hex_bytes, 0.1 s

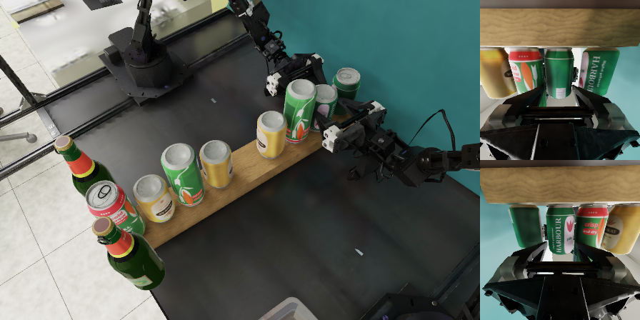R 190 574 521, -55 14 82, -83 -1 -56, 63. L 160 576 567, 54 14 -83, 84 0 54, 64. Camera 699, -3 83 55, 100 3 0

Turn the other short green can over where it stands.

80980680D80080080000080C801812800800800000
